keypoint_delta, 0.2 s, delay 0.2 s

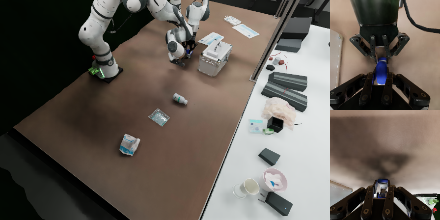R 183 853 1172, 37 68 64, -86 -1 51, 34. L 199 825 1200, -10 98 -17, -85 1 53, 31. Camera 868, 1 81 58, 100 -1 0

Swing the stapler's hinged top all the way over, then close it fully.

R500500500470500517529500482 L525488541486472422434473455
